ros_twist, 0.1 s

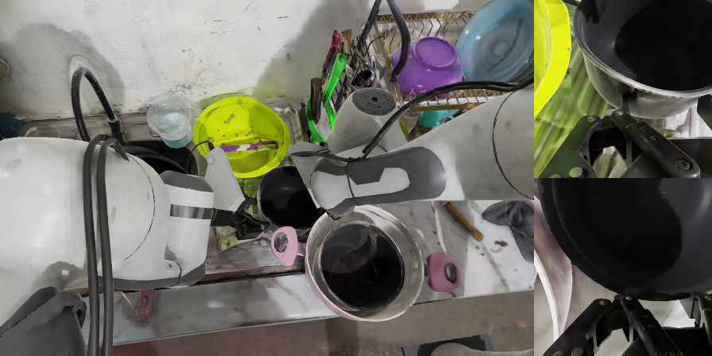R 448 -176 48, 1 4 -100, 97 26 2, 45. L 400 -17 50, 9 -75 -65, -95 -26 17, 66. Camera 117 53 809, 44 -11 -89, -13 -99 6

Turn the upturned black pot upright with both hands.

right_twist: {linear: {x: 0.000, y: 0.002, z: -0.004}, angular: {x: 0.00, y: 0.00, z: 0.00}}
right_gripper: {position: 0.044}
left_twist: {linear: {x: -0.005, y: 0.013, z: -0.016}, angular: {x: 0.03, y: 0.03, z: 0.01}}
left_gripper: {position: 0.066}
